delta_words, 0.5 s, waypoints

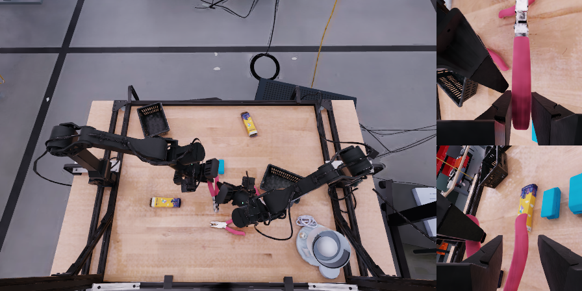R 6 918 258, -66 40 63, 63 76 18, 27. L -41 894 268, 59 79 -17, -80 60 2, 15. Camera 1034, -1 91 41, 100 1 0

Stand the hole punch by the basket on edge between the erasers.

R right 24 down 17 near 50 tipaway 8 ccw 22 tipright 32 open 1 L down 17 away 54 tipaway 2 ccw 1 tipleft 16 close 15
